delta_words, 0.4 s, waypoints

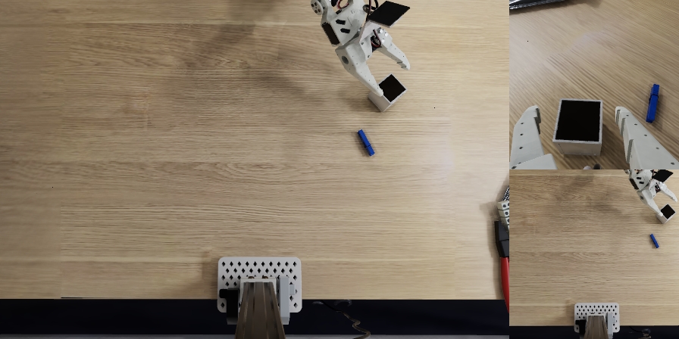R 197 576 242, 54 50 -68, -78 0 -63, 51. Camera 648, -1 98 18, 100 1 0

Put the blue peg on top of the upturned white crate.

R left 9 up 5 near 28 tipaway 10 cw 4 tipleft 7 close 16
